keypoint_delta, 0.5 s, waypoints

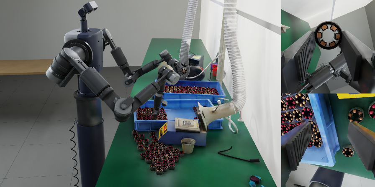R 87 735 1643, -8 92 39, -20 37 -91, 47. L 257 504 1788, 13 -8 -99, -37 -93 3, 33. Camera 869, 0 34 94, 100 0 0

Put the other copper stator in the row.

R432550446491544416550495398 L500500500502507500498494500
